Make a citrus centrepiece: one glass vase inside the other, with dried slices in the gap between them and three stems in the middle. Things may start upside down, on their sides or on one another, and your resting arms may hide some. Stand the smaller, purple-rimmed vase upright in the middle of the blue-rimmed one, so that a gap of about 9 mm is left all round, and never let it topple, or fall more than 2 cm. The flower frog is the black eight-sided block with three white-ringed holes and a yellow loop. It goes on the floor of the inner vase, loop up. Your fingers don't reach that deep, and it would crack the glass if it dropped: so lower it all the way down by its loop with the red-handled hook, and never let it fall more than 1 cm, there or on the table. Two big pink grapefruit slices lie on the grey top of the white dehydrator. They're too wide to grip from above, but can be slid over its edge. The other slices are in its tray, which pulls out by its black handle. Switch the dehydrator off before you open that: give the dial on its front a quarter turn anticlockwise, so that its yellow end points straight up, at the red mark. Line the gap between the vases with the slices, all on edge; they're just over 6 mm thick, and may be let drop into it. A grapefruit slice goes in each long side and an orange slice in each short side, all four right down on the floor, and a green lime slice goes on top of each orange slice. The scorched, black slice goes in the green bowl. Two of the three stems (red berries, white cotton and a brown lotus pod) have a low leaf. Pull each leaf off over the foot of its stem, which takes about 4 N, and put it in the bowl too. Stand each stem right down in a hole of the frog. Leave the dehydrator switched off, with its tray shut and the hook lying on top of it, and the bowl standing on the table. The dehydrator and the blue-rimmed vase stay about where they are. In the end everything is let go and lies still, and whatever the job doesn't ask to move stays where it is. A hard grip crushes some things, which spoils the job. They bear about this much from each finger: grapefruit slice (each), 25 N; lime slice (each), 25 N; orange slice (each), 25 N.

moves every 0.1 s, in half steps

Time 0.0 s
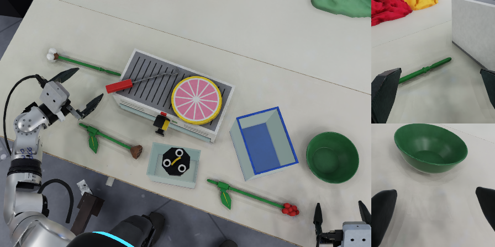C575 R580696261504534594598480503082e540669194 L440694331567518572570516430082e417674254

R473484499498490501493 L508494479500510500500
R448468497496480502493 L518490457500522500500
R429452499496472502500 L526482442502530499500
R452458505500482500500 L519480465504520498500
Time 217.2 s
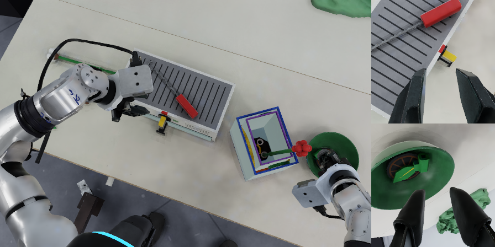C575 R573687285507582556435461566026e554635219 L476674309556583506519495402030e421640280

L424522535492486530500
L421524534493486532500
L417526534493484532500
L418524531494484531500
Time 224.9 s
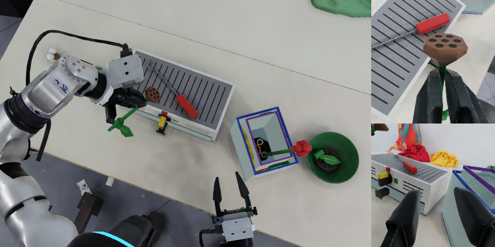C575 R516674273482493598597483516035e552653202 L478667307567574500520482404006e420640279

R464516512477510532500 L557468472508514465495
R471508509482506528500 L570466461509516458495
R483504501489502514500 L575458461510516454495
R491502495495500504500 L574456464511516453495
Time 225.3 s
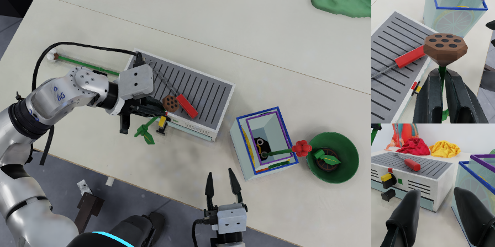C575 R513675275487500599599495513035e550656203 L489663300582557495507482402006e420644279

R490500493 L572456465511514453495
R489500494 L568458467514512454495
R489500494498498505500 L566458467514512454495
R491502495 L542470481512508468495
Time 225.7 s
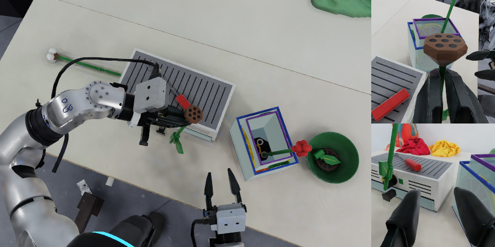C575 R513675275487500599599496513035e550657203 L501657294593535490494487401006e423650279

R493502494 L536474483512504473495
R496502495 L534478487511502475495
L537478481510506473495
L523484492510502482495
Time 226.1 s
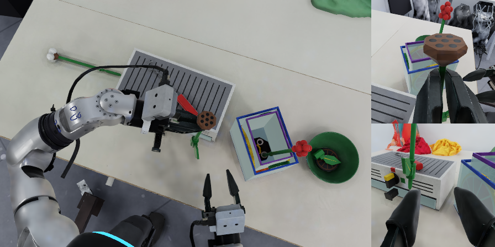C575 R512675274487501599599497513035e550657202 L507654291597522488490492401006e425655279

L518488492507502486495
L516492493505502487495
L517492490505502487495
L516492493506500489495
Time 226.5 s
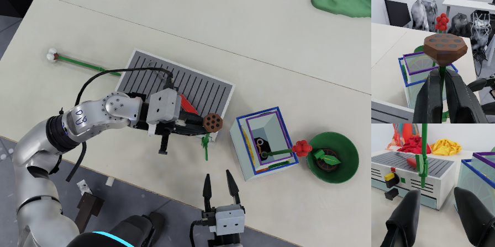C575 R512675274487501599599498513035e550657202 L511652290598514487488496401006e428657279

L514494492506500489495
L514494492504502489495
L514494492504502489495
L512494492505500491495
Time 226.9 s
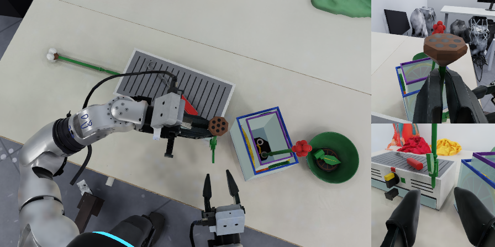C575 R512675274487501599599498513035e550657202 L513650288599508486486498401006e429659279

L505496498
hold
hold
hold
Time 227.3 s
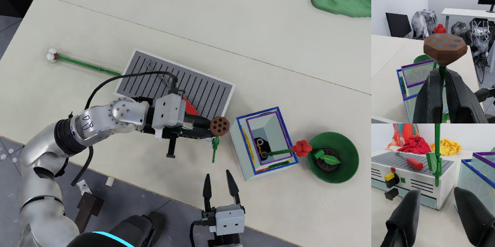C575 R512675274487501599599498513035e550657202 L514650288599507487487499401006e430660279

hold
hold
hold
hold
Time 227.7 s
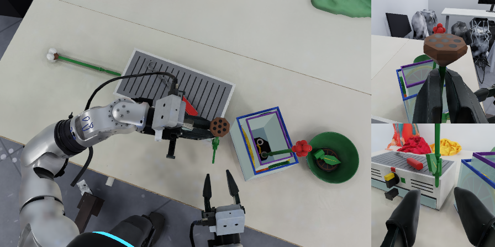C575 R512675274487501599599498513035e550657203 L514650288599507487487500401006e430660279

hold
R500500520
R500498539501498497500
R501500555
R503502556
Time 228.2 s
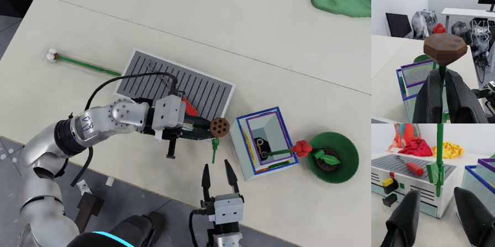C575 R511675279486500599599496514035e550658206 L514650288599507487487500401006e430660279

R502502556
R502502561
R501502546
R504502529
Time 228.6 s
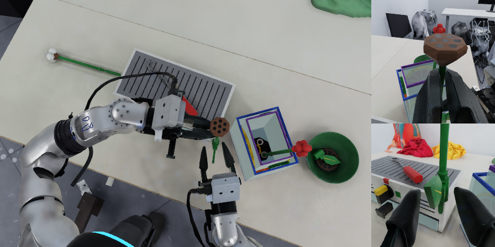C575 R510675288485500599599497515035e548661213 L514650288599506487487500401006e430660279

R507500515
R505494511
R505492506504502498464
R505492506504502498464
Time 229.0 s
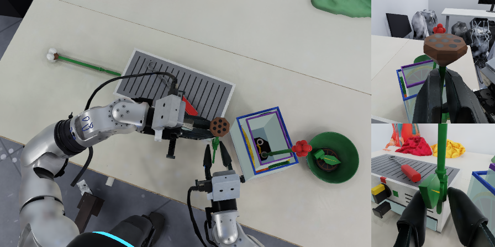C575 R511676289486501599599496514018e548661214 L514650288599506487487500401006e430660279

R502492505504502498478
R502494505502500499486
R502494505502500499486
R502494504502500499486
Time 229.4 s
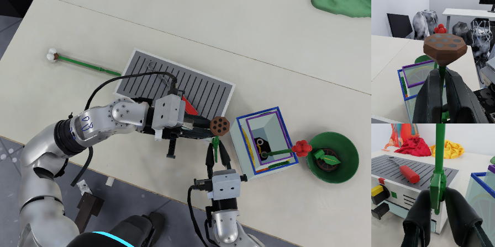C575 R511676290486501599599496514014e548661214 L514650288599506488488500401006e430660279

R501504502 L500494500
R503514501 L500486500
R502540499 L500458500
R504568498 L499432498
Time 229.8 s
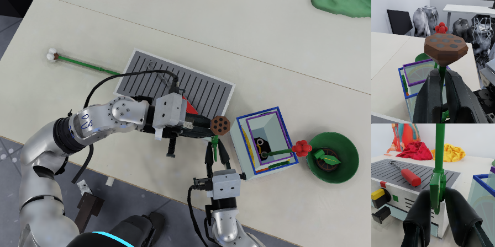C575 R510676291485496599599498515014e547663214 L514648289599510488488500401006e430658280

R505582496494502496490 L497422499
R507584492490502493490 L498426496498504492494
R507518473504502500490 L525460506495496502495
R511480451511504504490 L551466516494490507495
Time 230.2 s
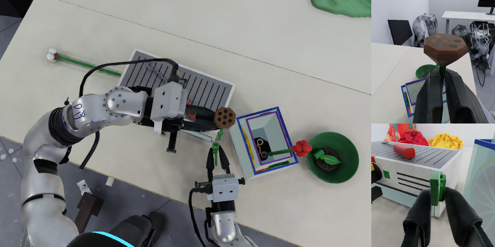C575 R513687288489499599599496511014e544667211 L516635288599506488488501401006e435652283

R514458434511506506490e510486440 L571470520495486509495
R511446438515506509490e511480442 L575488525492484512495
R517436446517506508490 L581498527492482512495
R519432450518504505490 L581502529492480512495
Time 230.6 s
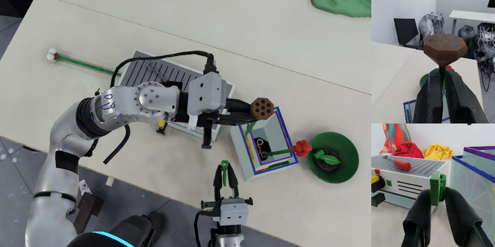C575 R516679278494492599600499506014e547663202 L530631291599509495495498400006e448647286

R527438453516506506490 L580512530494478511495
R533440456516506506490 L578522530493476514495
R539442460515506504490 L580528530495476513495
R554452469512508503490 L552518522498484510495
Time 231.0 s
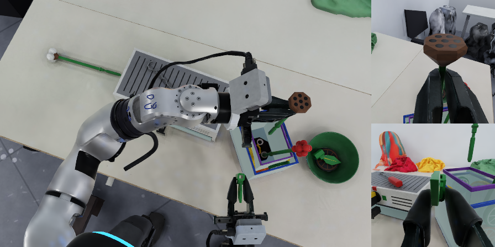C575 R522670272498485599600500502014e549656197 L542633293599515504505494400006e460644285

R567462478511508504490 L523512516500490504495
R573474486509510505490 L502502510
R581490494505512502490 L501496502
R584498501504512500490
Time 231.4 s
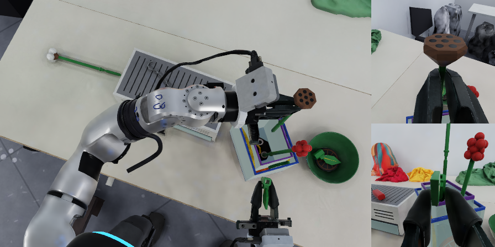C575 R535664269503478597600500497014e551648195 L545635296598517508509493401006e462644284

R584504506502512499490
R586508509498512501490
R589514512495512498490
R586520511490512498490
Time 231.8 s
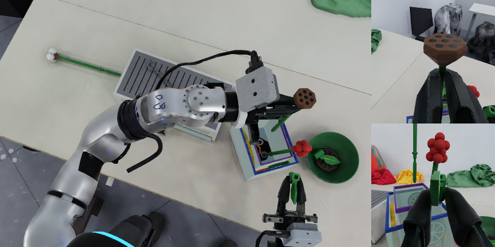C575 R546664272507477597600500493014e552647196 L545635296598517508510494401006e462644284

R586526515486512498490
R586532520479510498490e502498505
R582534522478510499490
R578540526471510500490
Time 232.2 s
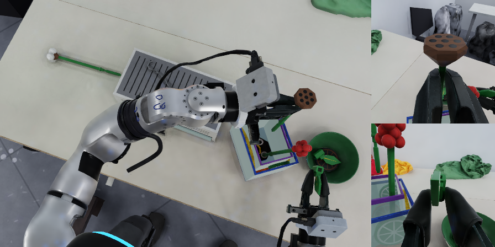C575 R560669276511487599599498489014e553646198 L545635296598517508510494401006e462643284

R574542532465506501490
R561542527468506502490
R557546524462506504490
R553548524460506505490
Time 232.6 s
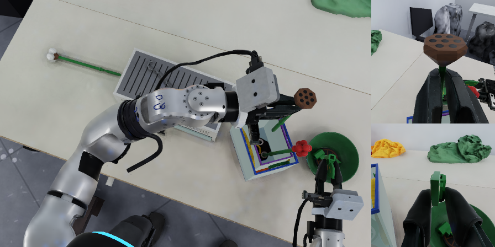C575 R568674282511505599599497489014e554646202 L545635296598517508510494401006e462643284

R542540516467504504490
R542540509469506503490
R535538510469504503490
R534534513470504503490
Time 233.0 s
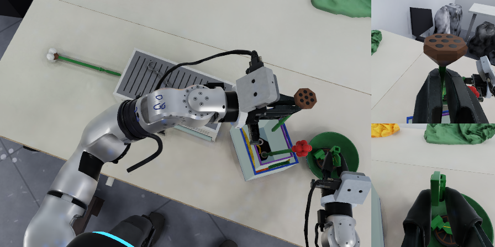C575 R573680286511522597599497490014e554645206 L545635296598517508510494401006e462643284

R528530505477504502490
R525526502481504502490
R523520503483504501490
R523518503483504501490
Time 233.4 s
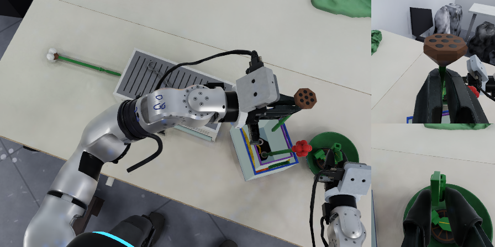C575 R575683288510532594600497490014e554645209 L545635296598517508510494401006e462643284

R522518501483506501490
R522516501486504502490
R522516501486504502490
R522512499487504501490
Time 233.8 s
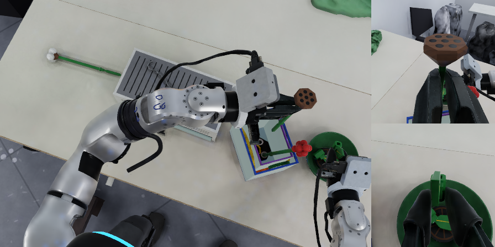C575 R577686289509540591600499490014e554645212 L545635296598517508510494401006e462643284

R518508496491504500490
R515504495495504498490
R512500497
R512498497
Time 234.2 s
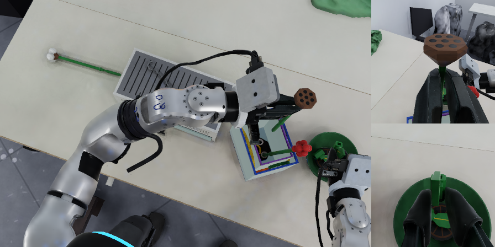C575 R577687289510542590599499490014e554645213 L545635296598517508510494401006e462643284

R512498497
R512498497
R510498498
R505498498
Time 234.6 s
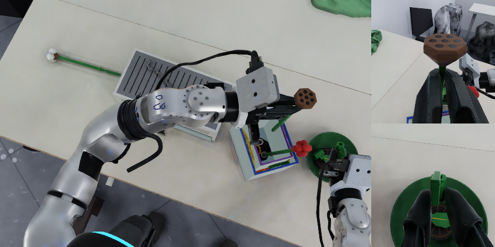C575 R578687289511543590599499489014e554645213 L545635296598517508510494401006e462644284

R504498498
hold
R504512498 L502522504
R504524498 L502546508
R504530500 L502570508
